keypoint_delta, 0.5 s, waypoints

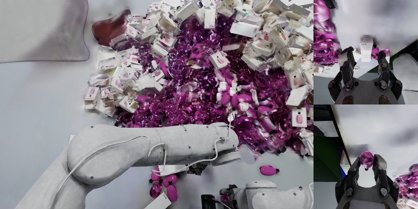R 260 771 -25, -6 100 0, -1 0 100, 37. L 114 728 106, -20 98 -4, 25 1 -97, 66. Camera 805, 0 90 43, 100 0 0

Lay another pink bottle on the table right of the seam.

R502515501499501506500501496 L492535499502500496499500505
